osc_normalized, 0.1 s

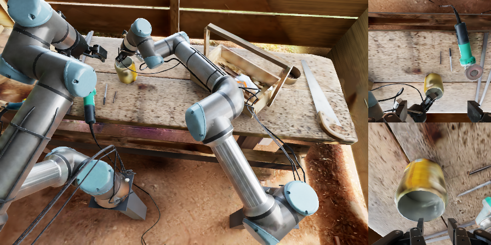R 631 435 167, 23 54 -81, -92 40 0, 40. L 372 421 412, 46 1 -89, -1 100 1, 87. Camera -180 44 963, 50 3 -86, 9 -100 2

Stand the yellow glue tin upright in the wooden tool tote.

[0.000, 0.000, 0.000, -0.005, 0.000, -0.003, 0.08, 0.000, 0.000, 0.000, 0.000, 0.000, 0.000, -1.00]
